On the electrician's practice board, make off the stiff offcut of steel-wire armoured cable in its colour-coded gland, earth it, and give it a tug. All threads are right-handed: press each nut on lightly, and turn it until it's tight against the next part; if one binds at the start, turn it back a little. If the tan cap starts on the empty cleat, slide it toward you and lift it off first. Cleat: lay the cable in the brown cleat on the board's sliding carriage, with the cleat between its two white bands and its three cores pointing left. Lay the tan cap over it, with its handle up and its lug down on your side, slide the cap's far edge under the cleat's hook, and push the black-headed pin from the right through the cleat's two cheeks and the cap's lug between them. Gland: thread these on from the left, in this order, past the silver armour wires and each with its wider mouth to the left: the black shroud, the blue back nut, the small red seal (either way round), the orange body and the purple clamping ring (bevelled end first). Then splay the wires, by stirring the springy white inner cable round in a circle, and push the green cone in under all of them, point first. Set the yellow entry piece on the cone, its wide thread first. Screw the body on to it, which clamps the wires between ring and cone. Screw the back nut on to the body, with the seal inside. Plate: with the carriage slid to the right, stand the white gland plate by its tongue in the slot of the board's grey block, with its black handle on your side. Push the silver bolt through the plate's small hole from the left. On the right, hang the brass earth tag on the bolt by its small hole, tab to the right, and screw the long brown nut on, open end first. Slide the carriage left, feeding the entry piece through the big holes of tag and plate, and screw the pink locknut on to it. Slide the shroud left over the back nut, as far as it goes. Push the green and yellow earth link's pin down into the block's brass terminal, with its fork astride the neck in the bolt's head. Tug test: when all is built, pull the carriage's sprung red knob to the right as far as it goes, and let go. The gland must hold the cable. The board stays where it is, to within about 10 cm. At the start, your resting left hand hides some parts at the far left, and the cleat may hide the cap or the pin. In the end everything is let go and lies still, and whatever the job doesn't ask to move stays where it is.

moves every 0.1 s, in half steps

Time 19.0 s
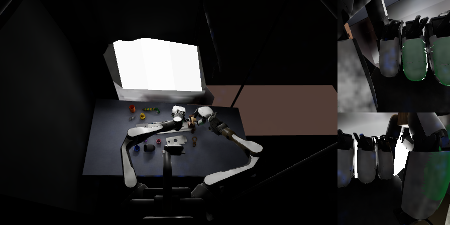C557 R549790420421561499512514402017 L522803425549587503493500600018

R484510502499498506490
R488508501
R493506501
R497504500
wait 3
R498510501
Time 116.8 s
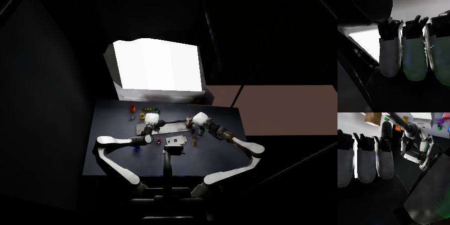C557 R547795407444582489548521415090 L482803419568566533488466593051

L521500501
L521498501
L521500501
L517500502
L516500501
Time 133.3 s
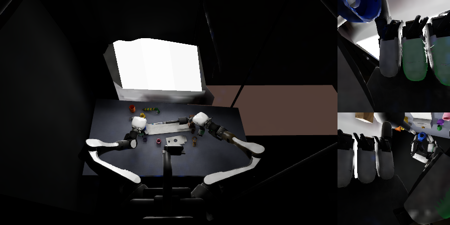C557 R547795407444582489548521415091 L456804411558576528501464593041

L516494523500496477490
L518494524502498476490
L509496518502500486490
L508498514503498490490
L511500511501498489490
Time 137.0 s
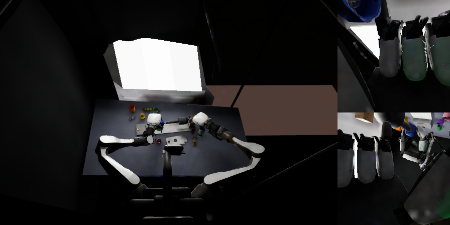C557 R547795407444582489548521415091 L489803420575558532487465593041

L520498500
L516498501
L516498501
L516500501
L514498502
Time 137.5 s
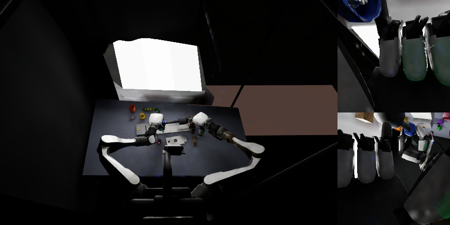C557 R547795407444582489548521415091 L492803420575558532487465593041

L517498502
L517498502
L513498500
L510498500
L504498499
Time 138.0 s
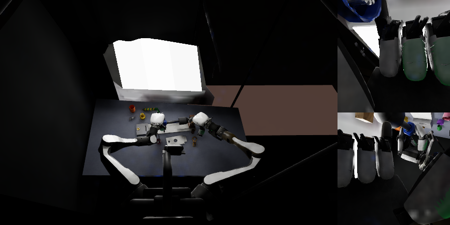C557 R547795407444582489548521415091 L494803420575558532487465593041

L504500499
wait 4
L517498502500502500490
L532496503
L548496503
L554498504
L558498506
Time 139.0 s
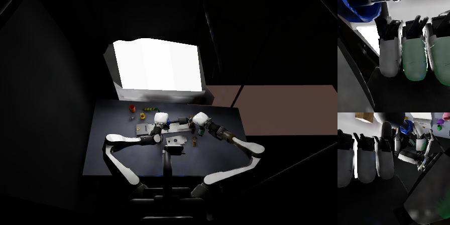C557 R547795407444582489548521415091 L501803421575558531488465593041

L556498504
L542498502
L536498500
L530500502
L530500502
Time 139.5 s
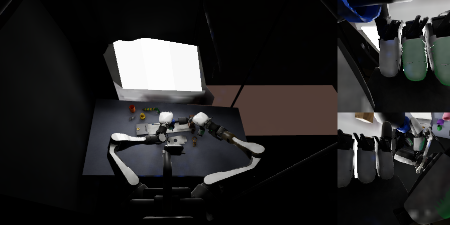C557 R547795407444582489548521415091 L510803422575558531488465593041

L526500500
L517500499
L514500499
L516500501
L518498501
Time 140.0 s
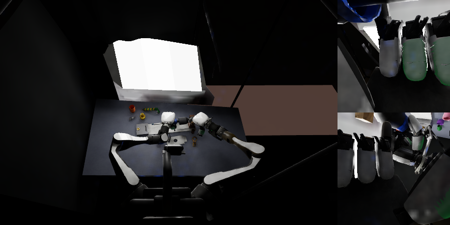C557 R547795407444582489548521415091 L513803423575558532487465593041

L520498502
L514498502
L507498499
hold
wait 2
L502500499500502500523
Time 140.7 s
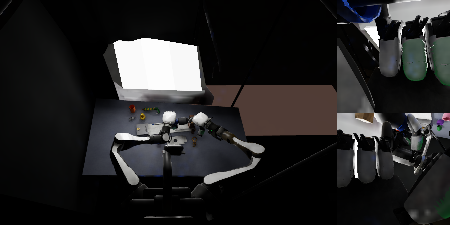C557 R547795407444582489548521415091 L515803423575558532488465593041

L502500499500502500523
L500500500500502500519
L498500501500500500512
L496502501500500500508
L498502501500500500506
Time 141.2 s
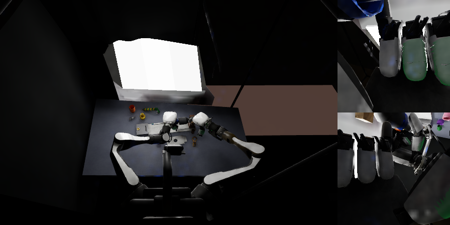C557 R547795407444582489548521415091 L516802423576557531489465593053

L498502501500500500505
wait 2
L504480495501504514500
L509460488503510530500
L516448475505516532500
L517448464505518529500
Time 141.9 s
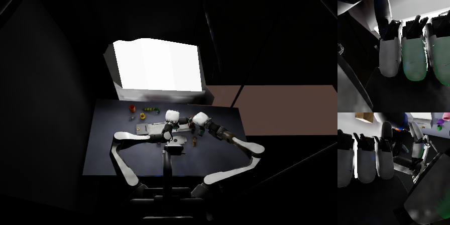C557 R547795407444582489548521415091 L516798421566570528500462593054

L510468451502518529496
L503482445503518530500
L499494443503520530500
L496500442503520530500
L491506443505520532500
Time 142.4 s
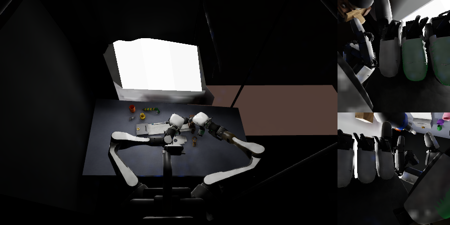C557 R547795407444582489548521415091 L516794408545587522529462588054

L491510443506520531500
L490518442506520531500
L487522444506522531500
L485524445506522531500
L483524445507522532500
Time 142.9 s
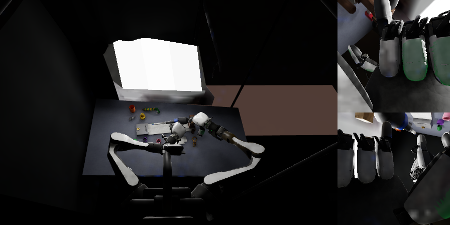C557 R547795407444582489548521415091 L512797396523595523554468578054

L481526446509522531494
L484528447508524529494
L480532448508524529495
L476532450509524528500
L475534451509524528500
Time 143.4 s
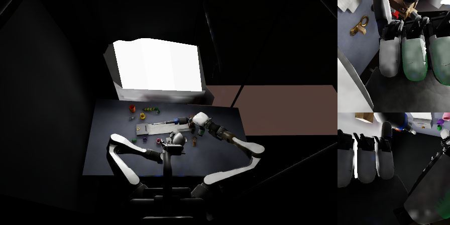C557 R547795407444582489548521415091 L509802386505596529573477564049

L472536454510524530500
L470536455512526529500
L467538457511526527500
L475528471505516516500
L473526478505514514500
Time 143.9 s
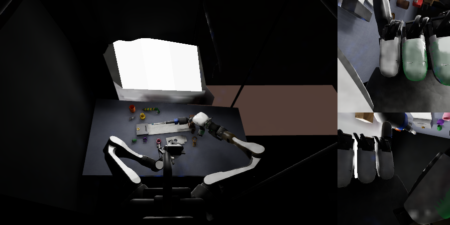C557 R547795407444582489548521415091 L502810376492591539589489545049

L475520484509516515500
L472522481509516518500
L479520486503508510500
L484514492503508508500
L484510495506508508500
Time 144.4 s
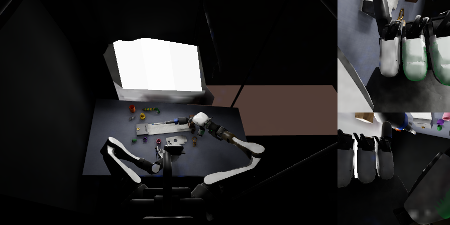C557 R547795407444582489548521415091 L499813373488588546594494535049

L483510498506508508500
L480514498503508508500
L482512499505508509500
L479512499505506509500
L483510498503506508500
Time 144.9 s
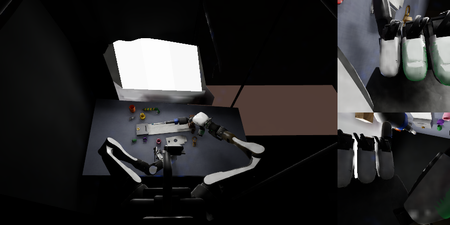C557 R547795407444582489548521415091 L496815373487585550596498529049

L489506499
L493502501
L497502502
hold
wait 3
L500512500
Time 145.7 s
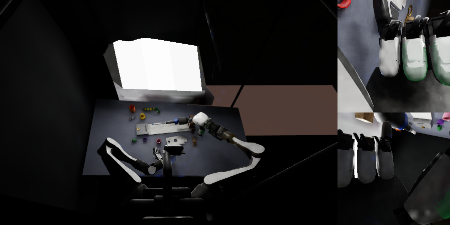C557 R547795407444582489548521415091 L494816373486585552596500527049

L501522502
L500526500
L502518499
L503514498
L502514499
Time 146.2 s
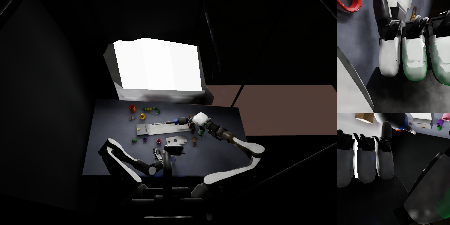C557 R547795407444582489548521415091 L494820373486584552596500527049

L502518499
L502518499
L502516499
L502510499
L502506499500498500460
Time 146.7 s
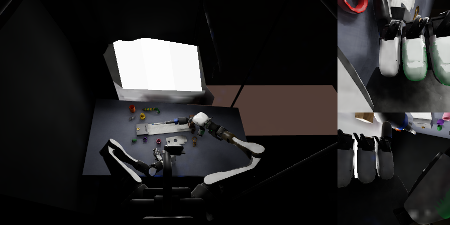C557 R547795407444582489548521415091 L494822373486584552596500527043

L500506497500498500460
L502504496499500498464
L503502498499500498479
L502502499500500500479
L500502500500500500479
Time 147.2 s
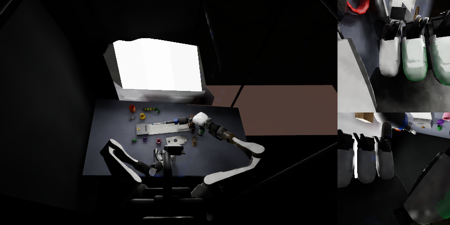C557 R547795407444582489548521415091 L495823373486584553596499527025

hold
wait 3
L497482502493494488490
L495462504488486474490
L489448511487482470490
L481440525491482469490
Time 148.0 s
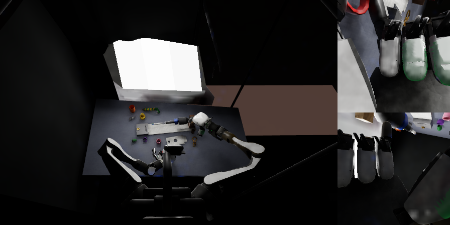C557 R547795407444582489548521415091 L494820372494591542593490535025

L473440536494482469490
L465446543494480472490
L460452546494480472490
L460454549494480472490
L458460550494480472490
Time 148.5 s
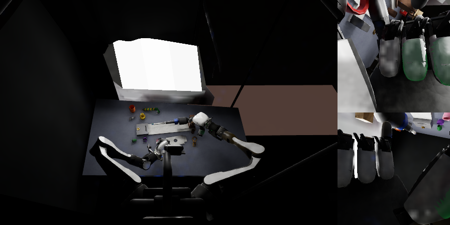C557 R547795407444582489548521415091 L489811379515594530580471552025

L456464552494480472490
L456466552495480474490
L453470554495480474490
L453472554494480472490
L452476555495480474490
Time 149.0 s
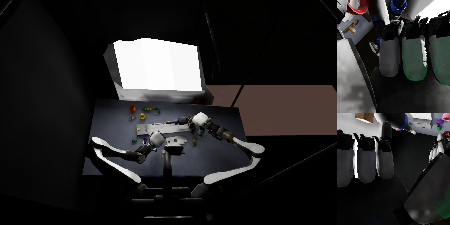C557 R547795407444582489548521415091 L481806388539590522558458570025

L453478557495478474490
L456480554492480473490
L458482553491480472490
L456484554492480473490
L456486554492480473490
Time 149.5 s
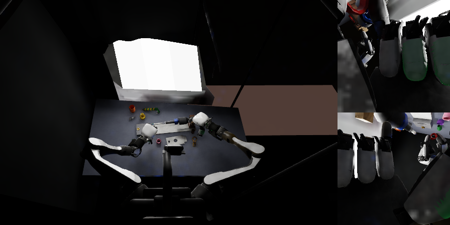C557 R547795407444582489548521415091 L474804398556580519536455582025

L458488553492480473490
L460490553492480473490
L464494551492480473490
L474494535496488485490
L481496530497490487490
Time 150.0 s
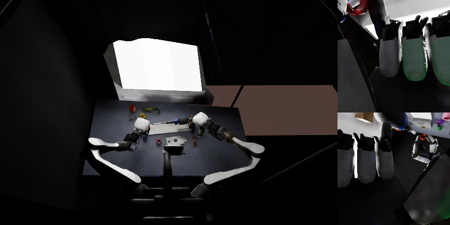C557 R547795407444582489548521415091 L465803409571567522511458590025

L488498530495490484490
L486500531495490484490
L488498524497492490490
L496500518498494491490
L505500516497494490490
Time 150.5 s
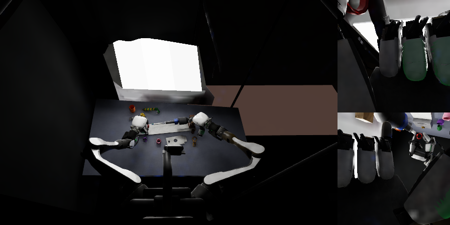C557 R547795407444582489548521415091 L463804414577559524500462593025

L508502517497494490490
L508500517497496490490
L508502517497496490490
L504502515498494491490
L505500509
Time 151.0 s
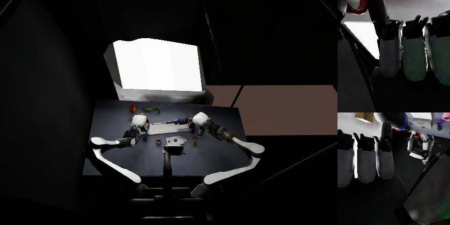C557 R547795407444582489548521415091 L464805417580554526493466594025

L505496504
L504494502
L501494502
L500496503
L500496503
L501496502
hold
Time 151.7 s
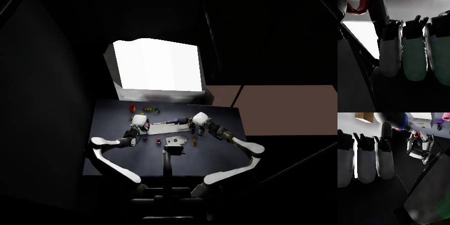C557 R547795407444582489548521415091 L465805417580553526492466594025

hold
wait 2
L507500499499498498490
L514502499500496497490
L536500500
L557500501
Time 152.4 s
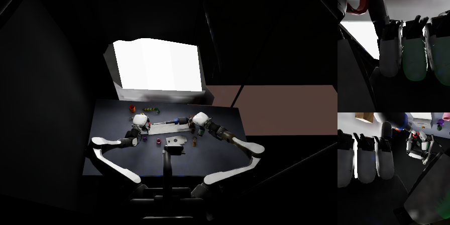C557 R547795407444582489548521415091 L467804418579553530489464593025

L570498502
L568498503
L560500502
L540500499
L533500500
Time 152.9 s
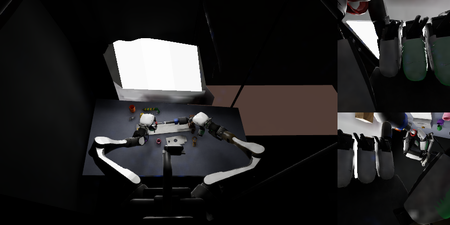C557 R547795407444582489548521415091 L478804419580552529490465593025

L527500499
L526500500
L526500500
L523500500
L521500501
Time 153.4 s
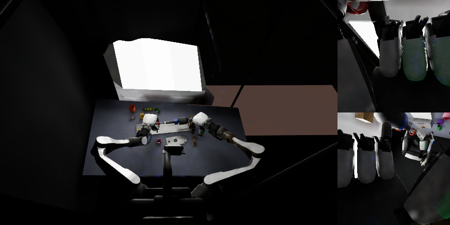C557 R547795407444582489548521415091 L483804419580552528490465593025

L518500501
L516500501
L510500500
L506502501
hold
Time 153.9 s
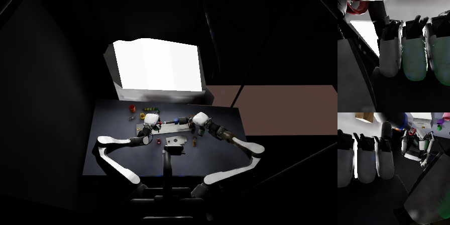C557 R547795407444582489548521415091 L485804419581552528490465593025

hold
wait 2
L506500501500498497490
L508502501500496497490
L510502500
L512502499
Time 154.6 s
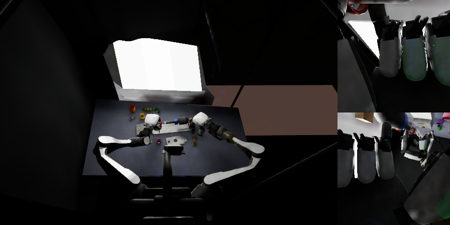C557 R547795407444582489548521415091 L486804419581551530488465593025

L510500500
L508500501
L508498501
L508498501
L508498501
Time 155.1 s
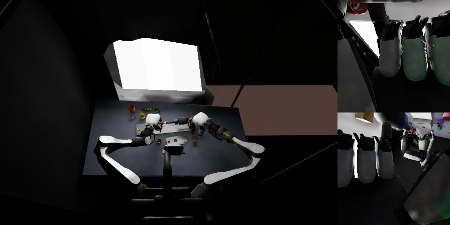C557 R547795407444582489548521415091 L488804420581551530488465593025

L508500501
L510500500
L510500500
L510500500
L511498501
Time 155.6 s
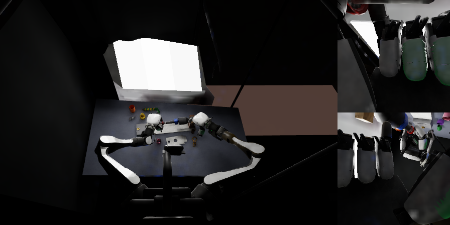C557 R547795407444582489548521415091 L490804420581551530488465593025

L514498502
L514498502
L510500500
L506500501
hold
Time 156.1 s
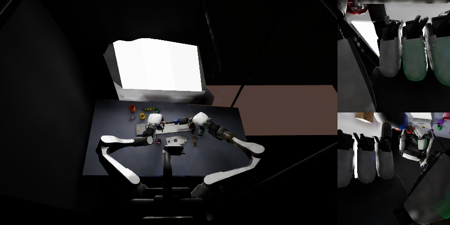C557 R547795407444582489548521415091 L492804420581551530488465593025

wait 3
L507498499500500497490
L512498499
L514498499
L514500499
L514498502
L514498502
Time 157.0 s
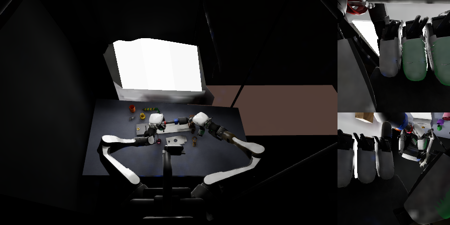C557 R547795407444582489548521415091 L494804420581550530487465593025

L516498501
L518500501
L523498500
L526498500
L520498500
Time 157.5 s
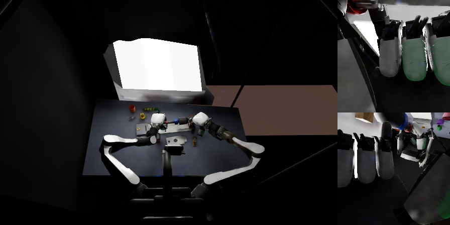C557 R547795407444582489548521415091 L497804421581551530487465593025

L517498499
L518498501
L521498501
L521498501
L514498499
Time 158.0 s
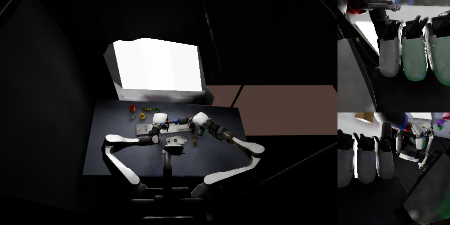C557 R547795407444582489548521415091 L501804421581550530487465593025

L509498498
L504498499
hold
L504498499
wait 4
L513502500500504500490
L524502502499506498490
